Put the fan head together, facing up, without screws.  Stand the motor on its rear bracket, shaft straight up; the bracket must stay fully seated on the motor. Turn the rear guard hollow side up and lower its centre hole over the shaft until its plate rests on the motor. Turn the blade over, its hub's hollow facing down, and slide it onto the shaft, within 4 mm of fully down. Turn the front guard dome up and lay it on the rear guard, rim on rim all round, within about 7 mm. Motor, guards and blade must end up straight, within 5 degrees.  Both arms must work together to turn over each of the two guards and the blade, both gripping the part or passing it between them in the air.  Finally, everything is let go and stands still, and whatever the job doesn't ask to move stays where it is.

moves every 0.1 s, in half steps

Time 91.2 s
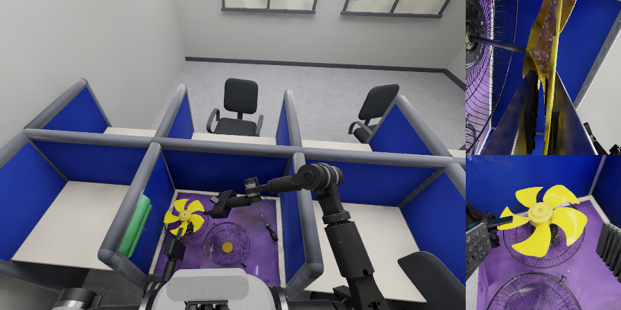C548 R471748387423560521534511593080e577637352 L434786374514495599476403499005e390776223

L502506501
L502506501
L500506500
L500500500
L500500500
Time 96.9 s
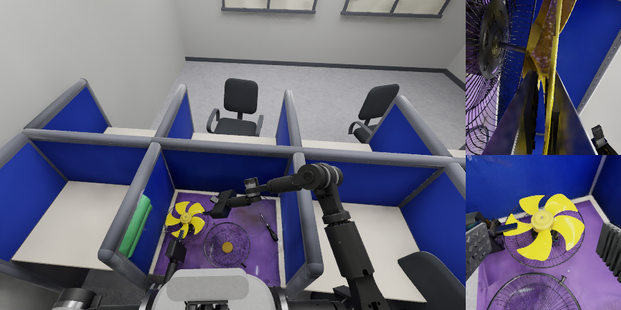C548 R471748387423560521534511593080e577637352 L434794375514495599476403499005e390777225

L500506500
hold
hold
hold
hold
R500500500500500500460 L500500500500500500514
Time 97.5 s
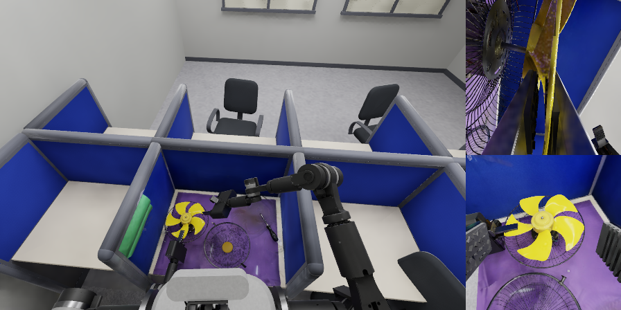C548 R471748387423560521534511593071e577637352 L434794375514495599476403499008e390777226

R500500500500500500460 L500500500500500500508
R500500500500500500473
R500500500500500500493
hold
hold
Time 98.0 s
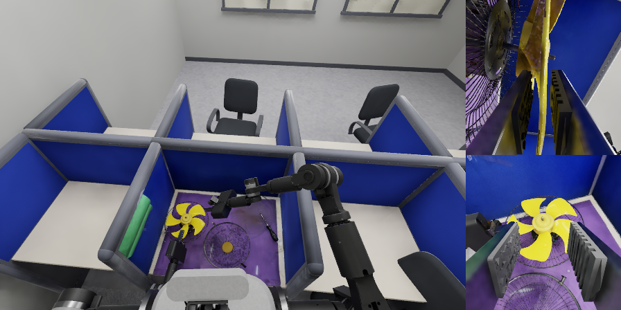C548 R471748387423560521534511593036e577637352 L434795375514495599476403499013e390777225

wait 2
L505498488
L508496478
L506498484
L504500485
Re512506505 L507498482
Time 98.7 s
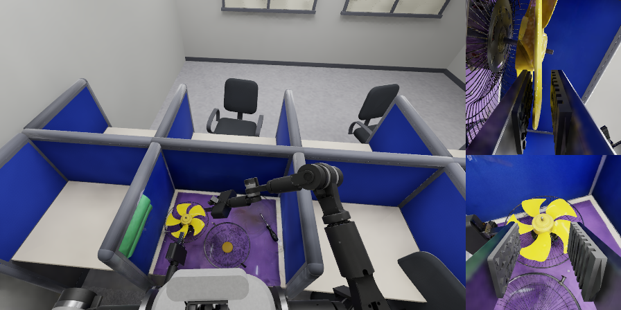C548 R470748387423561521534510594036e577637352 L435794371514495599476403499013e390776222

Re513508506 L508500481
L507500482
L506500484
L505500488
L503500490
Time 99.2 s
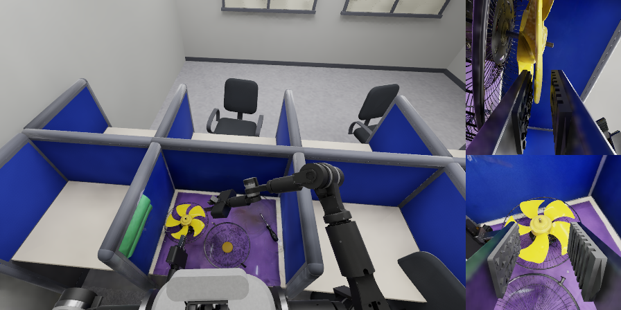C548 R470748387423560521534510594036e578637353 L436794367514495599476403499013e391775219

L503500490
L505500488
L503500490
L505500491
L504500493
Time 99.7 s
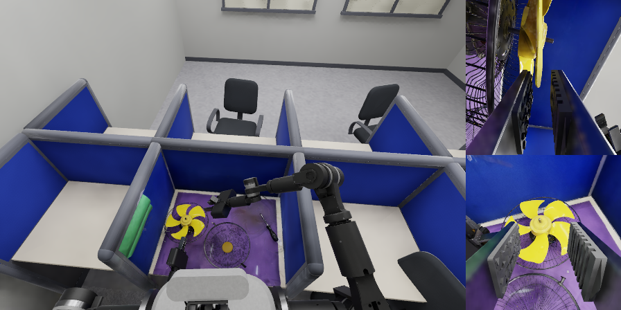C548 R470748387423560521534510594036e578638353 L437794365514495599476403499013e391774217

L502500491
Re510506503 L504500493
Re510506503 L502500494
L502498494
L502498494
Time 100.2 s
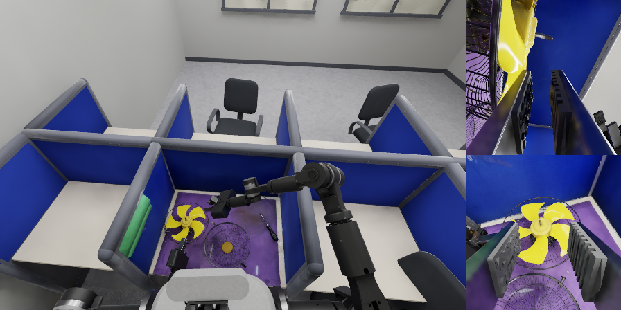C548 R470748387423560521534510594036e579638353 L438794363514495599476403499013e392773216

L501500496
L501502496
L501500496
L502500494
L502500494
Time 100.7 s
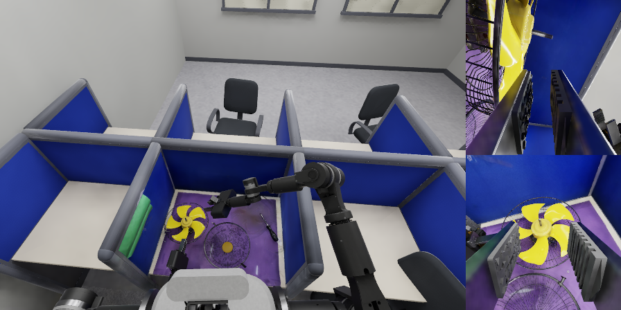C548 R470748387423560521534510594036e579638353 L438794362514495599476403499013e392773215

L502502494
L503500497
L503500497
L501500496
hold
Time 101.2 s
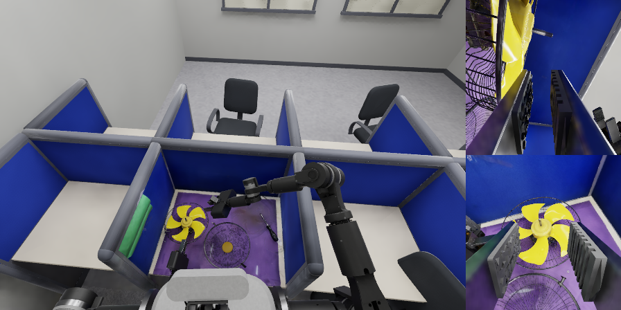C548 R470748387423560521534510594036e579638353 L438794361514495599476403499013e392772214

hold
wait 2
L501498493
L500494487
L499494486
L499496486
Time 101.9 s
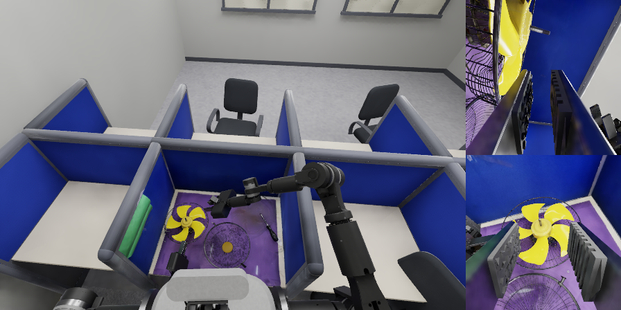C548 R470748387423560521534510594036e579638353 L439792359514495599476403499013e392771212

L500496487
L499496489
L498496490
L499498492500500500512
L501498493500500500511
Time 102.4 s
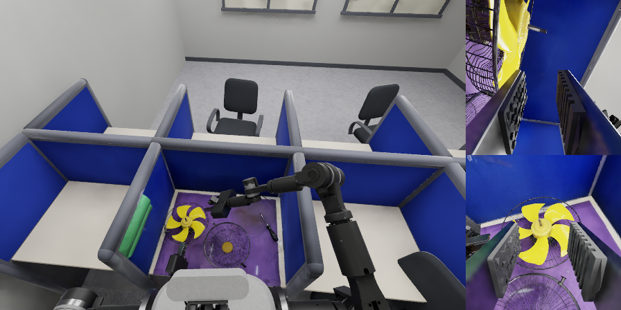C548 R470748387423560521534510594036e579638353 L439791356514495599476403499023e392770209

L499498494
L498498493
L498498493
L499498494
L501498496
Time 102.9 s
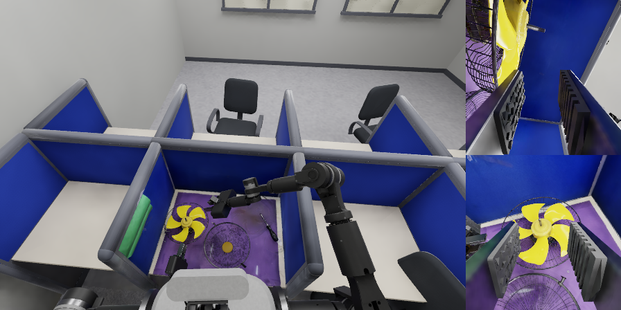C548 R470748387423560521534510594036e579638353 L438791354514495599476403499025e391769208

L499498494
L498498496
L498498496
L501498496
L501500496
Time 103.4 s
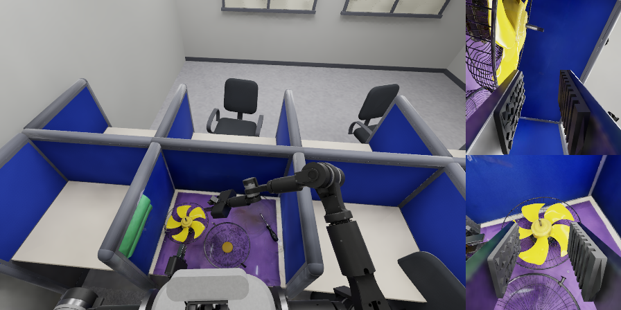C548 R470748387423560521534510594036e579638353 L438790353514495599476403499025e391768207

L499498494
L499498494
L500498497
L500498497
hold
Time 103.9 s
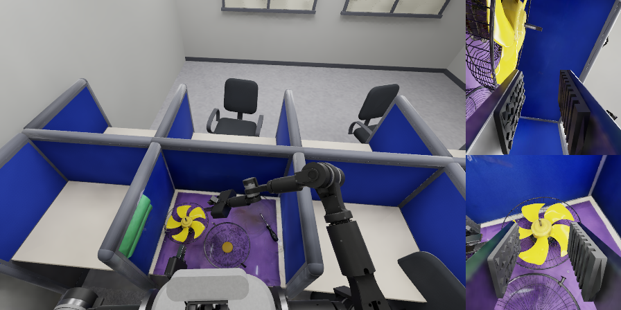C548 R470748387423560521534510594036e580638353 L438789352514495599476403498025e391768206

hold
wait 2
R502502504500502500500e503504503
R509510518500506497500e503508505
R519526537501512493500e501514506
R526538550505516488500e497520510
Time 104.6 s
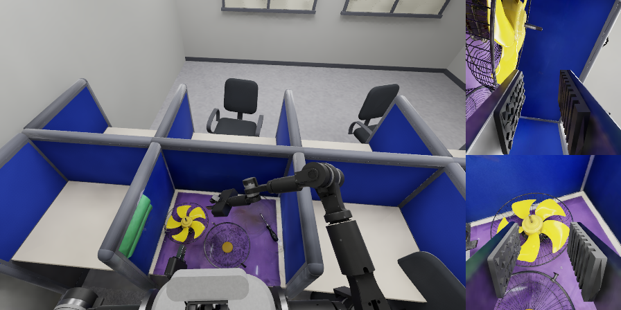C548 R473752393427563527540508591036e580641355 L438789352514495599476403499025e391768206

R538550558503520484500e495526512
R551562561501520480500e494530513
R564576561496522476500e496536515
R573584553492524472500e494542516
R579590540489522470500e493542515
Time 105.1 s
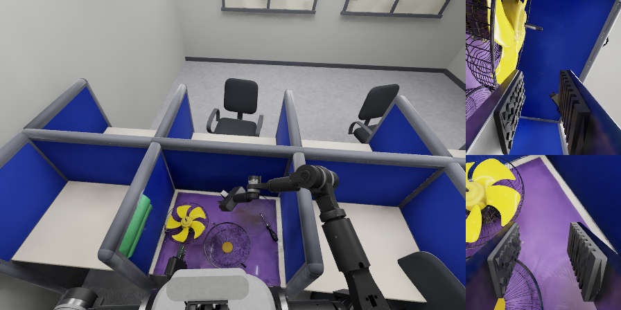C548 R490770409450578538559498581036e579650358 L438789352514495599476403499025e391768206

R582594524484518469500e493546515
R580594507479514469500e494548513
R576590490475512471500e494548513
R570582475472508474500e495548512
R559574460468504479500e495548509
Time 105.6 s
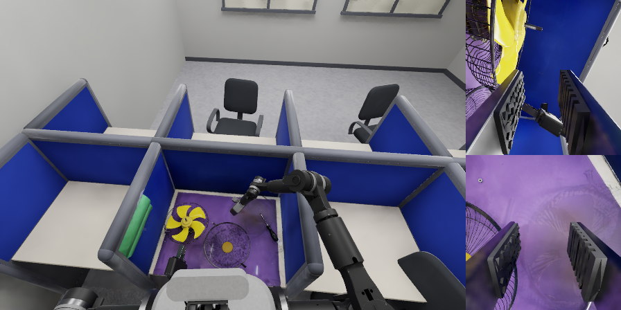C548 R510793407478595522566498575036e578662361 L438789352514495599476403499025e391768206

R545564452466502485500e495546509
R532554449468498489500e494544508
R522542448470496493500e495540506
R512532451470496499500e496536505
R506524455474498500500e495532503
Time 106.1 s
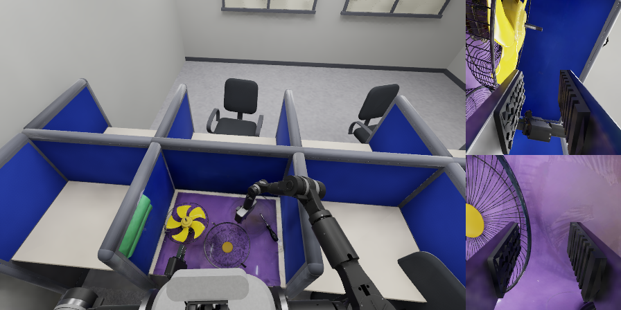C548 R517804393485599492564516575036e577672363 L438789352514495599476403499025e391768206

R502516466480498502500e496526502
R498510475485496503500e499518502
R500506487492498501500e497512500
R498502496e500504500
R501502498
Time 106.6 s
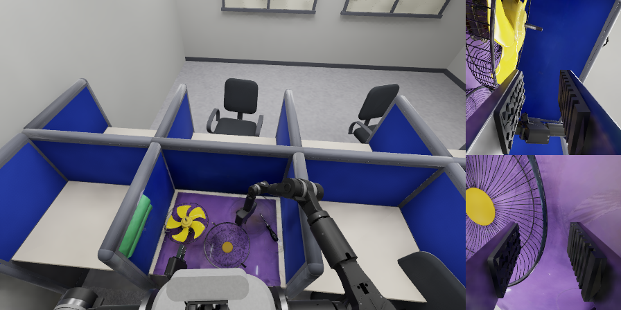C548 R517806389484597482563524574036e576676363 L438789352514495599476403499025e391768206

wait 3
R495526496e493522499
R489578485e483564499
R488588477e480574496
R494548482e488540498
R498512493
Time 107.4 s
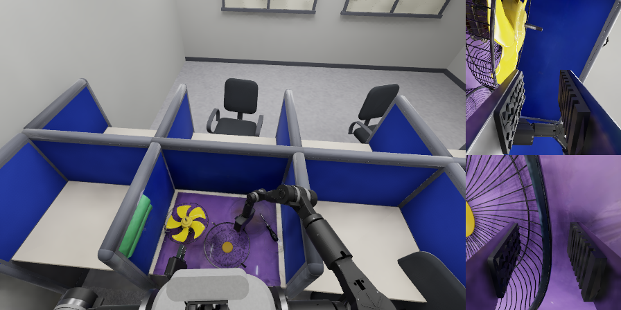C548 R516820385484597482563524574036e573686363 L438789352514495599476403499025e391768206

hold
hold
hold
R500500500500500500464
R500500500500500500464
R502500501500500500482
